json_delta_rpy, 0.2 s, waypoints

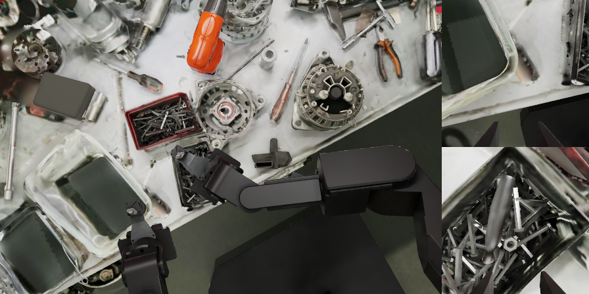R 488 90 90, 24 13 -96, 49 -87 0, 32. L 434 254 160, 33 -9 -94, -25 -97 0, 25. Camera 455 74 1212, 6 -3 -100, -48 -88 0

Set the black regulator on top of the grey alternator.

{"right": {"position": {"x": -10.5, "y": -33.0, "z": 23.4}, "rotation": {"roll": -1.9, "pitch": 2.4, "yaw": 8.8}, "grip": 0.34}, "left": {"position": {"x": 0.0, "y": 0.1, "z": 0.0}, "grip": 0.26}}
